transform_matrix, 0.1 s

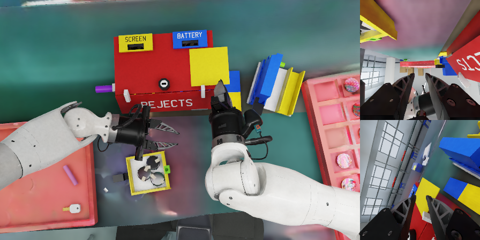R 452 -65 164, 91 4 -40, -35 -41 -84, 24. L 321 55 101, -12 -93 -35, 99 -13 1, 26. Camera 301 -1 868, 9 5 -99, 0 -100 -5
right matrix: 0.200 -0.353 0.914 0.452 -0.911 -0.410 0.041 -0.065 0.360 -0.841 -0.404 0.164; gripper: 0.024
left matrix: 0.054 0.991 -0.118 0.321 0.347 -0.130 -0.929 0.055 -0.936 0.009 -0.351 0.101; gripper: 0.026

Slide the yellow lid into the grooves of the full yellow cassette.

right matrix: 0.123 -0.293 0.948 0.446 -0.957 -0.289 0.035 -0.073 0.264 -0.912 -0.316 0.150
left matrix: 0.054 0.992 -0.117 0.321 0.347 -0.129 -0.929 0.055 -0.936 0.010 -0.351 0.101; gripper: 0.027
